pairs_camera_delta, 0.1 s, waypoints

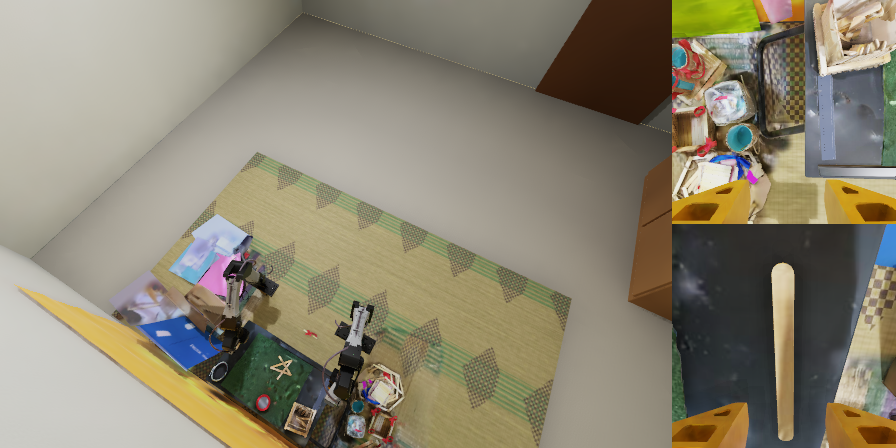R -493 583 1687, -8 55 83, -92 -35 14, 33. L 8 688 1342, -21 80 56, -88 -41 25, 32. Camera 1814, 0 -49 -87

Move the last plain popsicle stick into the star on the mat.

R: position x=+0 y=+7 z=+12 rotation rx=+0.1 ry=+0.0 rz=+0.1 grip=-1 | L: position x=+0 y=-1 z=+0 rotation rx=-0.5 ry=+0.5 rz=+0.6 grip=+1
